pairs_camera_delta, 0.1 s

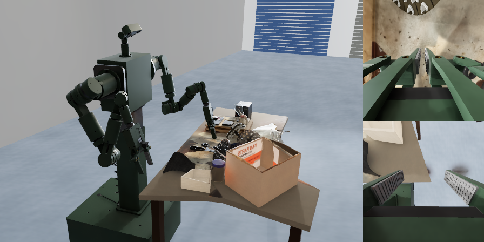R -160 223 1544, 31 93 20, -35 31 -88, 85. L 212 98 2175, 26 92 28, -20 34 -92, 9. Camera 859, 0 -94 -34

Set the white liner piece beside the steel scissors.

L: position x=-1 y=-7 z=-4 rotation rx=+0.1 ry=+0.0 rz=+0.1 grip=-9
